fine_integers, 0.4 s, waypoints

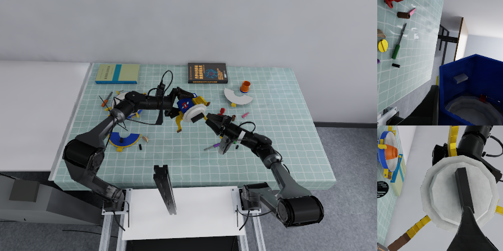R 234 -104 314, 52 85 4, -9 1 100, 39. L 321 -14 302, 21 -92 -33, 15 -30 94, 88. Camera -194 -8 968, 52 -2 -85, -1 -100 2
23385,-10370,31410,4440,18574,18929,3910,32105,-1350,30239,18878,2889,991,8790

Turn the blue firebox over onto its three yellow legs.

22979,-11367,29810,4794,19038,18625,3954,32109,-1358,30262,18928,2782,947,4644
